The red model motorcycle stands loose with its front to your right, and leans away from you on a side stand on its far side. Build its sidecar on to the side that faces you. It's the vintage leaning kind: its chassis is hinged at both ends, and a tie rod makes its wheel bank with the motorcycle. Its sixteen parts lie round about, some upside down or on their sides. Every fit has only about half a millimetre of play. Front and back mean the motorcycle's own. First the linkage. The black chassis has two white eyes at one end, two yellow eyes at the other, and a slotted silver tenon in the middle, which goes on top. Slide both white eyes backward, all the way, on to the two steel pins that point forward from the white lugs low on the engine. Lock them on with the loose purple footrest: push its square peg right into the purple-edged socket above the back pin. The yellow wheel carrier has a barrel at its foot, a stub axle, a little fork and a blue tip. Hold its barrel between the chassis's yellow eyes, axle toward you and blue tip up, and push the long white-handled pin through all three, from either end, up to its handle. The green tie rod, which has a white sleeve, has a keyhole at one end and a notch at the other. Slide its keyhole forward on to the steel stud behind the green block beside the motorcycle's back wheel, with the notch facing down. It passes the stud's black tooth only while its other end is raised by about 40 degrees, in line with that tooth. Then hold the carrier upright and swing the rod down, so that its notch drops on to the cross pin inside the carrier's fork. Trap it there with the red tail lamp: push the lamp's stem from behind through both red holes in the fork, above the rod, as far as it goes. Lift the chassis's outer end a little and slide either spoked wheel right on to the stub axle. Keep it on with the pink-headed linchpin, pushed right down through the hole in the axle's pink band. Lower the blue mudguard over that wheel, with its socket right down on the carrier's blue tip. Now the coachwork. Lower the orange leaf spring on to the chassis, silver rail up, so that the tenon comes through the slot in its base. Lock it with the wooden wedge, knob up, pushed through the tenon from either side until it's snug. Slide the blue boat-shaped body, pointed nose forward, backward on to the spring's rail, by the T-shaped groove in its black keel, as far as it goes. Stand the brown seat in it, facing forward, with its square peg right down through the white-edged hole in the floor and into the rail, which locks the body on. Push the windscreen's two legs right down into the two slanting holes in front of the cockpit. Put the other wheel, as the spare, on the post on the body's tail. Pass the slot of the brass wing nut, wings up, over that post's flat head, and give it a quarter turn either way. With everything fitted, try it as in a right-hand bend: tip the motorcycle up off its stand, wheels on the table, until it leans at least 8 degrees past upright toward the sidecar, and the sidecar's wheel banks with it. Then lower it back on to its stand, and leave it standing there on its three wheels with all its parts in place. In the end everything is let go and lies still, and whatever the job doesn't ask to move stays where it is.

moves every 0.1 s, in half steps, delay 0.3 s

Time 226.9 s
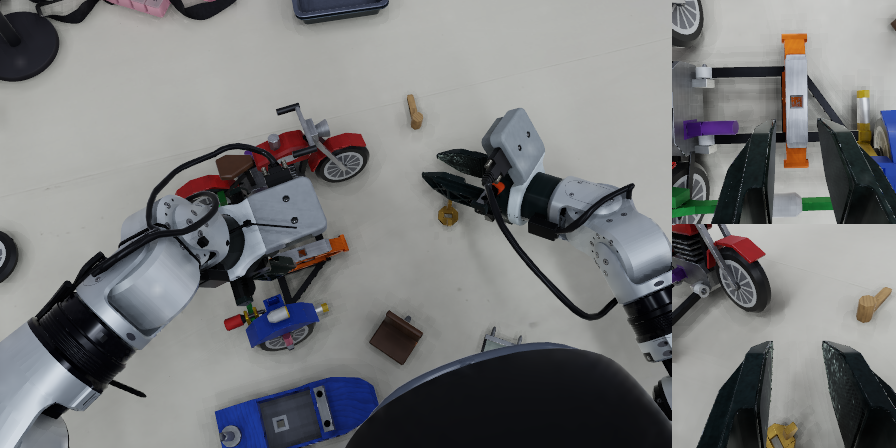C570 R529664325421540547557519580027e581641262 L492660298544587521535505406023e450614251

R515502540508502488500
R511498534507502490500
R507496531509502490500
R504494528509502492500
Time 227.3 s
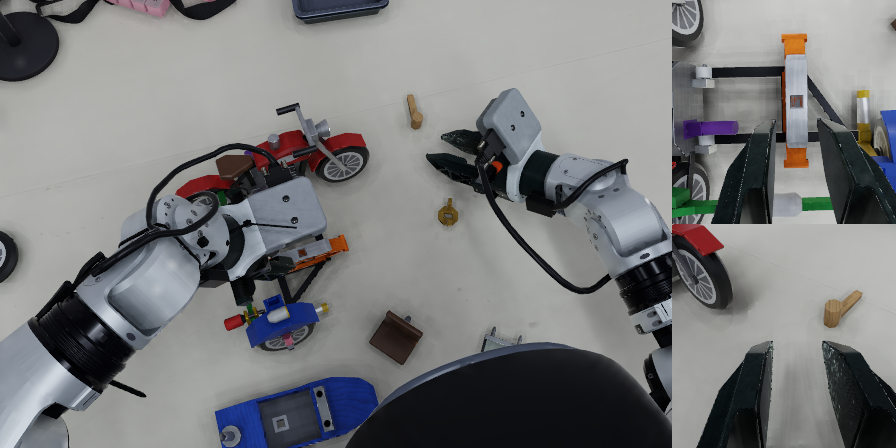C570 R530667332425545548558511581027e579639267 L492660298544587521535505406023e450614251

R504494528509502492500
R502494530508502494500
R500494529508502494500
R501490523507502496500
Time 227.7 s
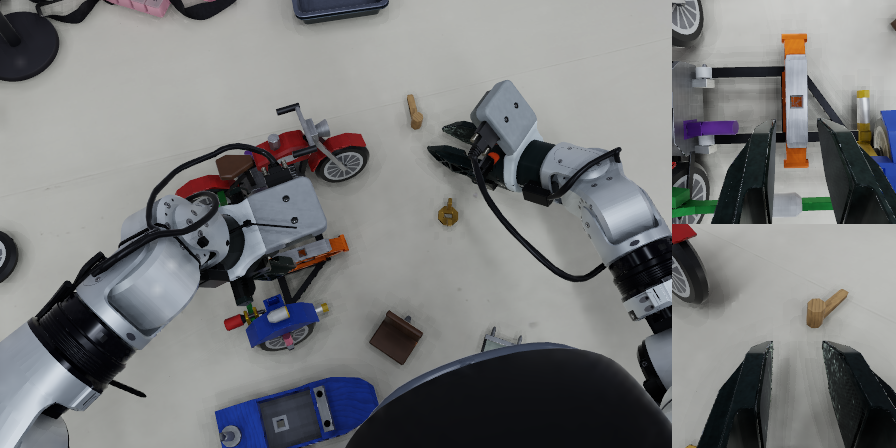C570 R531669335428549549558506581027e578638270 L492660298544587521535505406023e450614251

R503488518507502498500
R502484515
R502484515506502502500
R502484515
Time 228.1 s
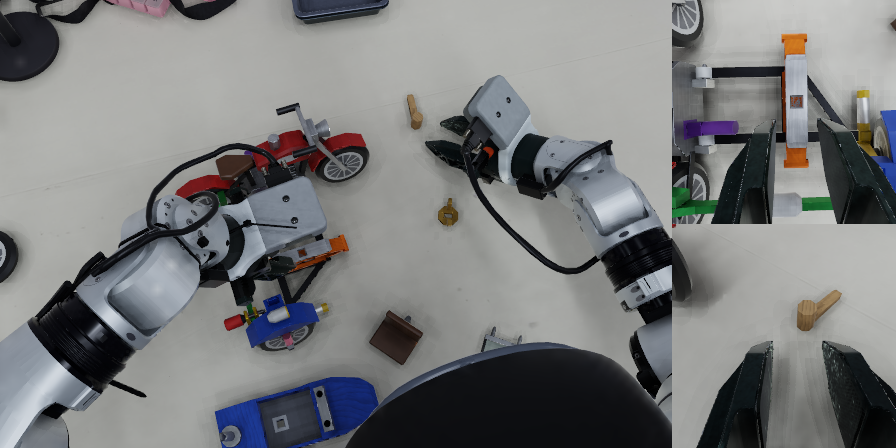C570 R531670337429551549558502581027e576638271 L492660298544587521535505406023e450614251

R502482515
R503486511
R503490509
R502492507
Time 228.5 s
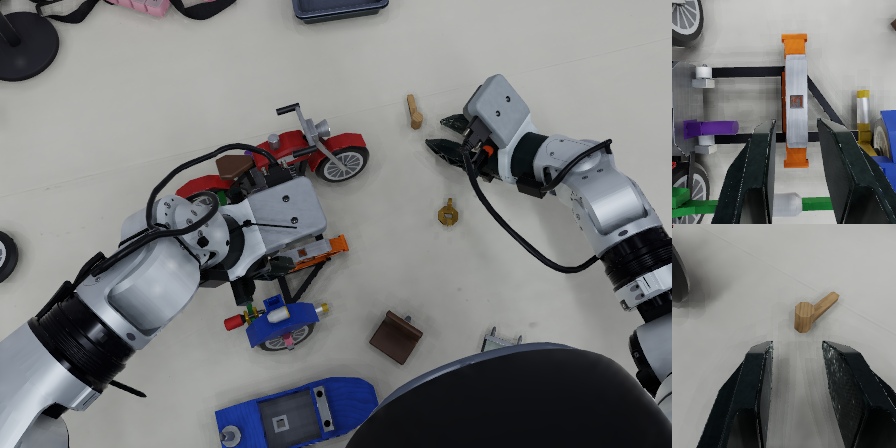C570 R531670338429551550558501581027e576638272 L492660298544587521535505406023e450614251

R501496502
hold
hold
hold
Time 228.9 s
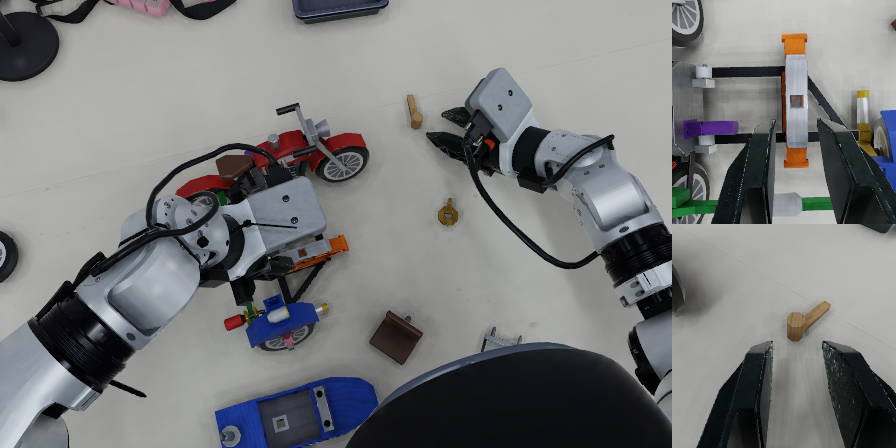C570 R531668339430549551559500581027e576637272 L492660298544587521535505406023e450614251

hold
R492508506
R486512511
R481516513
R486514504
R488512505
R488510505
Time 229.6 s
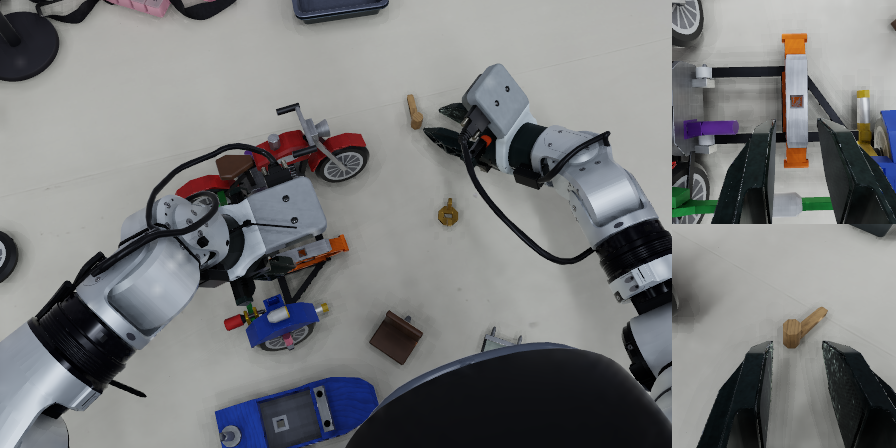C570 R530668341430549552559500581027e575637273 L492660298544587521535505406023e450614251

R484510506
R484512506
R481512507
R486510504
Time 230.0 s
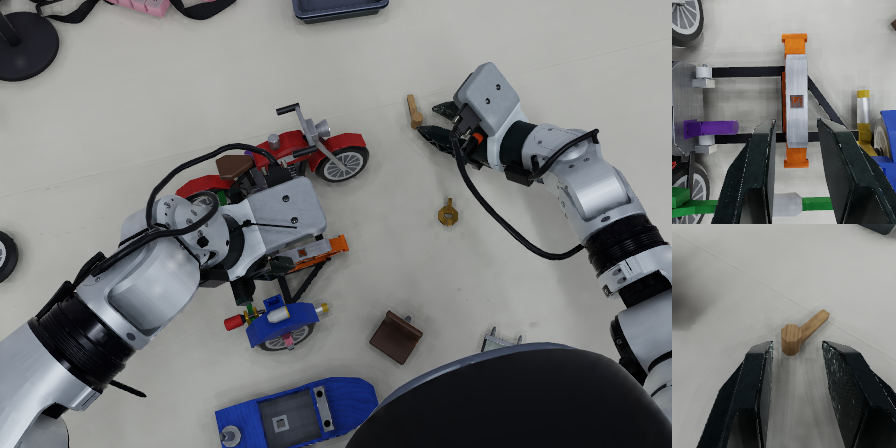C570 R528670342430549552559500580027e572637275 L492660298544587521535505406023e450614251

R492506500
R495504496
R492502498
R492502498
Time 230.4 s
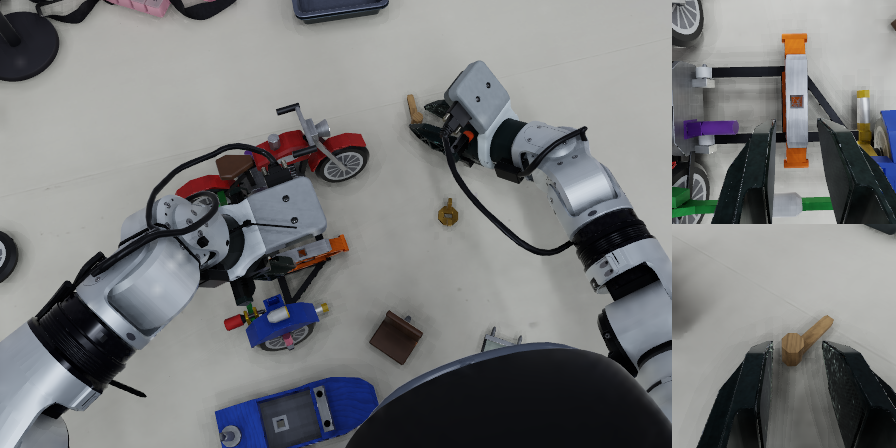C570 R527671344430549552560500580027e570637276 L492660298544587521535505406023e450614251

R495502496
R494500498
R496498499
hold
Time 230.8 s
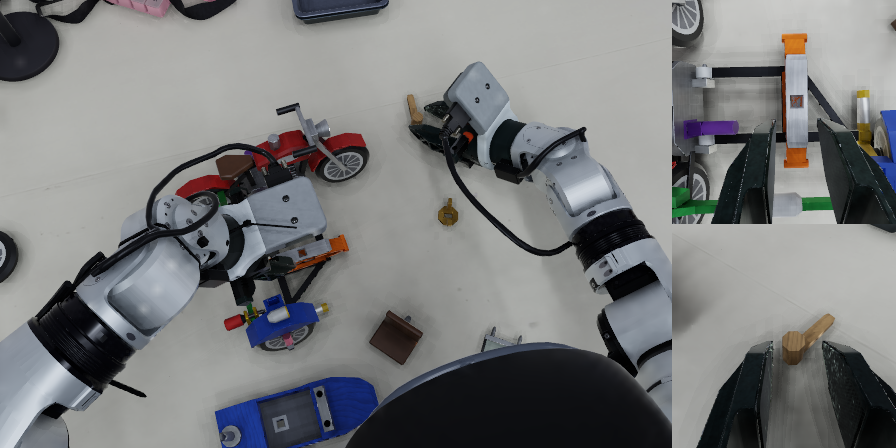C570 R527672343430549552559500580027e570637276 L492660298544587521535505406023e450614251

R498498499500500500472
R498500499500500500472
R500500500498500499486
R502502501498500499489
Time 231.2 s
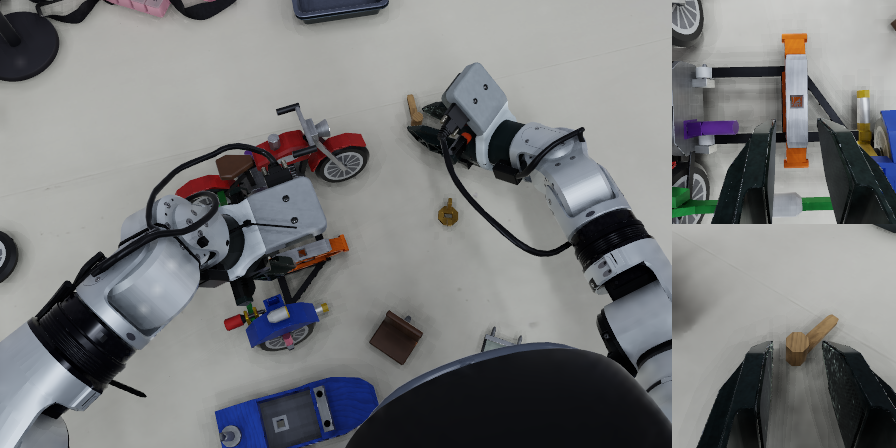C570 R526672343430549551559500581021e570637276 L492660298544587521535505406023e450614251

R502502501498500499489
R502502501500500500489
hold
hold
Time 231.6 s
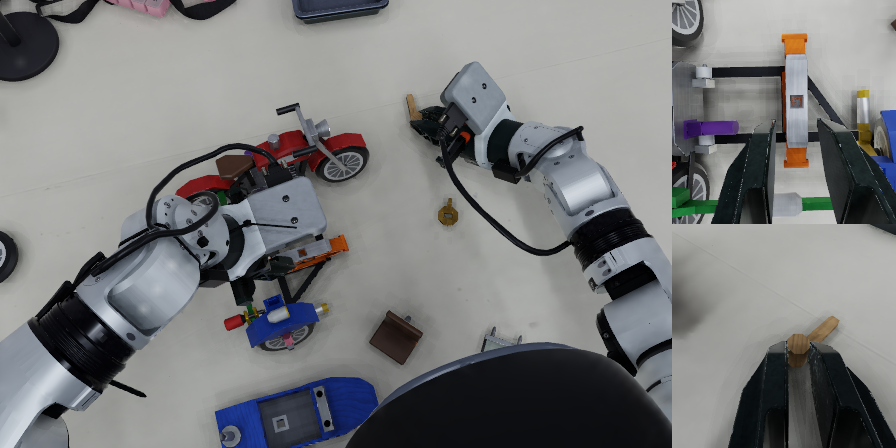C570 R526672343430549551559500581011e570637276 L492660298544587521535505406023e450614251

hold
hold
R500480500 L493494496499508496500
R500460500 L486488490499518489500
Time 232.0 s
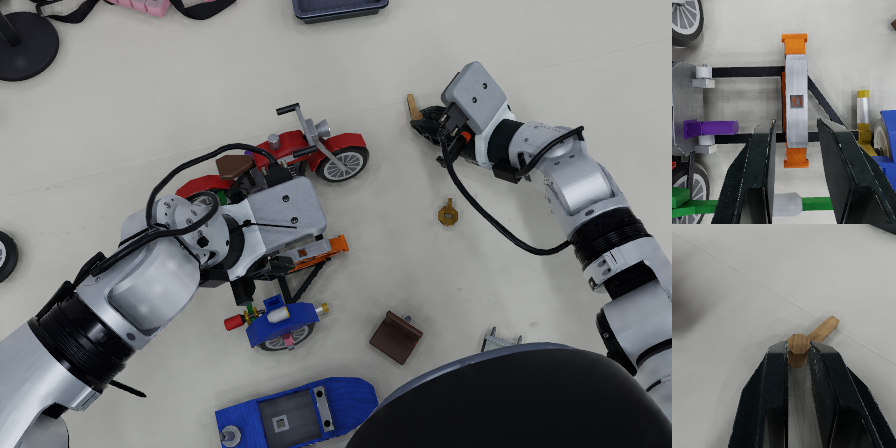C570 R526672343430549551559500581011e570637276 L492660298544587521535505406023e450613251

R507448475 L478488483500522487500
R516448453501498502490 L475492480500522487500
R518450441503494505490 L477496479499520489500
R501450435505492506490 L484500485499518489500
R492456431505494506490 L489502488499516489500
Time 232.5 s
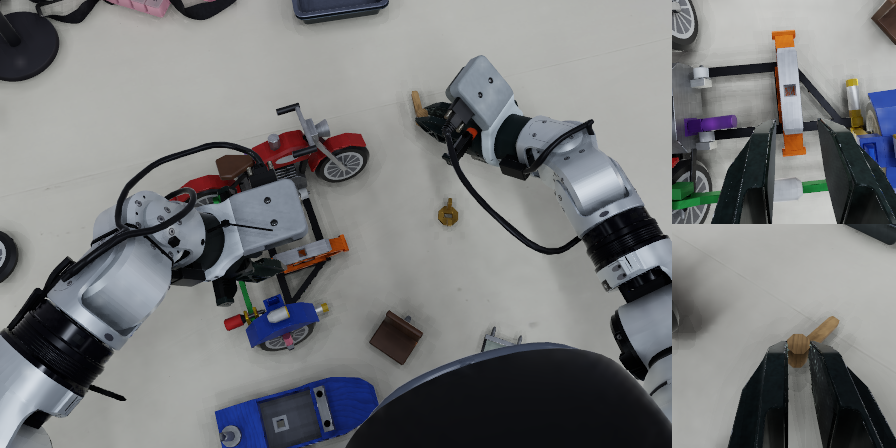C570 R528667341430551550558500581011e574637274 L490658296551584516527502404023e448612249

R488462430505496506490 L492506491499516489500
R484466428505496504490 L493504494500510494500
R482472428503496503490 L497504497
R478476427
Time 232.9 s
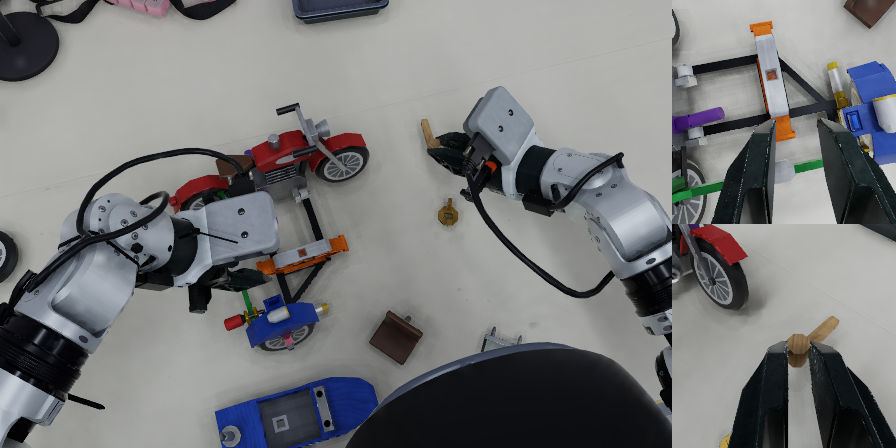C570 R528662328427550547554500584011e581638266 L487658293558581510516500401023e447612246

R474480427503496503490 L499502498
R471486424
R470490426504496501490 L499504498
R462496424502494501490
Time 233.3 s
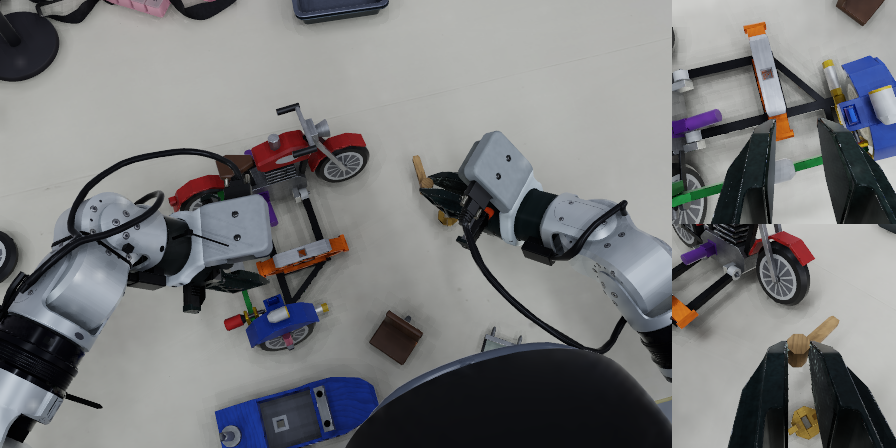C570 R525658315426549546552499585011e585639258 L487658293560579508513500401023e447613246

R460500425502494501490
R461504428
R456510430500494500490
R449514433502494501490
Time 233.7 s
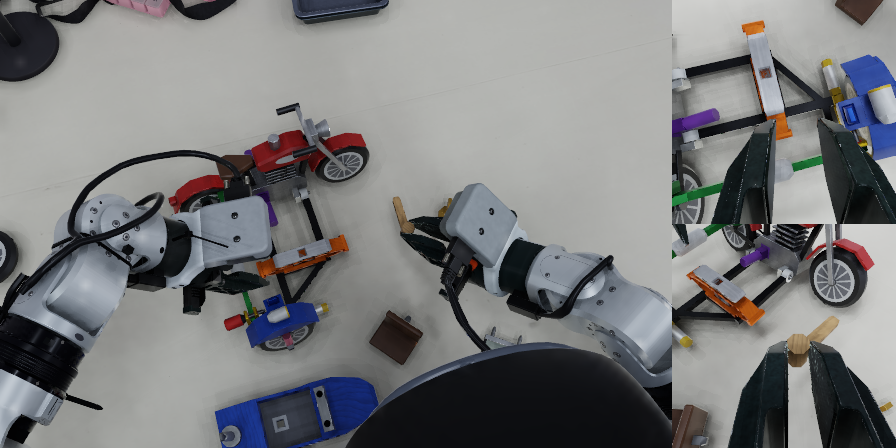C570 R519656302424547545550498587011e584641252 L487659293560579508513500401023e447613246

R448518436502494501490
R448522451502494501490
R451522469501494502490
R458524479
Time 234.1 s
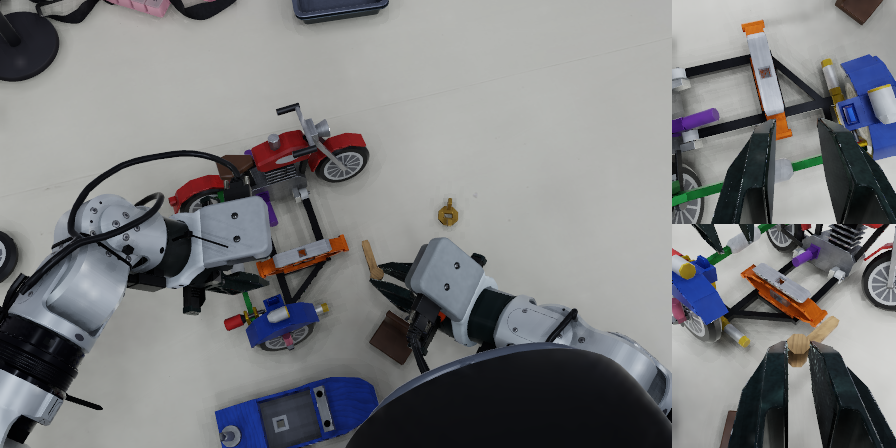C570 R511658291423547543547497588011e582644248 L487659293560579508513500401023e447613246

R467522484498496501490
R475516486
R481514492
R484512497
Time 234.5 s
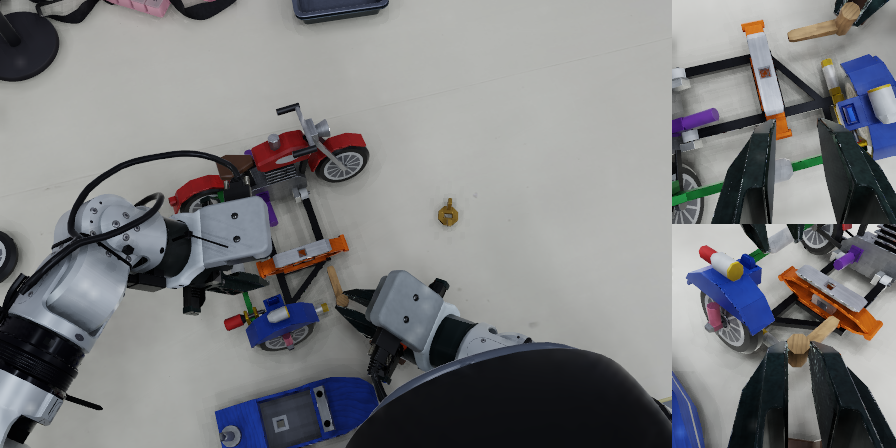C570 R504662287421546541544497590011e578646247 L487659293560579508513500401023e447613246

R485512500
R485510502
R485510500e495502511
R485510500499498502490e495500509
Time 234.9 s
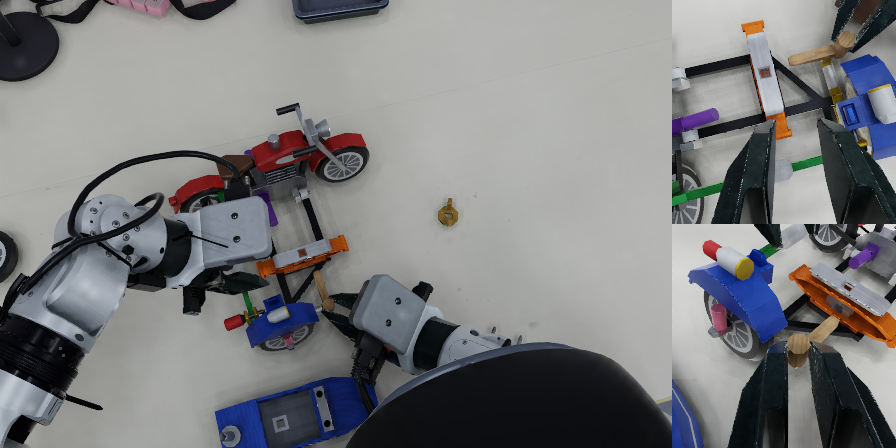C570 R501664287421546540543497590011e576647248 L487659293560579508513500401023e447613246

R489508495
R494506492
R494500492
R497500491
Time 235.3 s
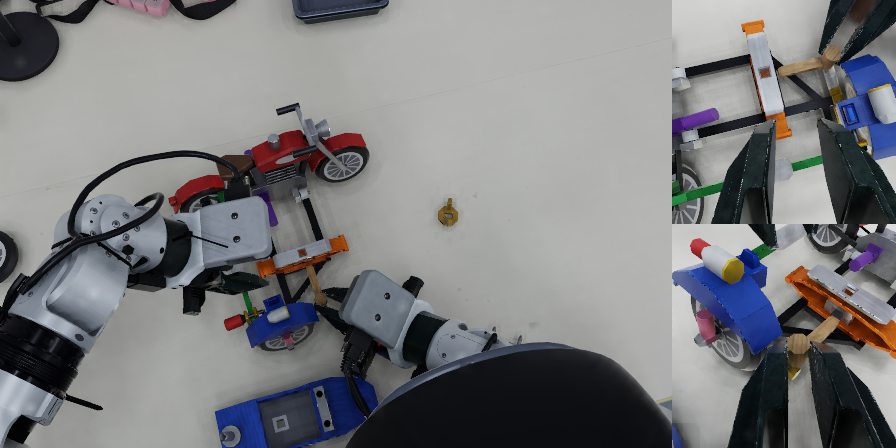C570 R499666288421546541543495590011e574647250 L487659293560579508513500401023e447613246

R497500491
R497500491
R496498493
R497498495
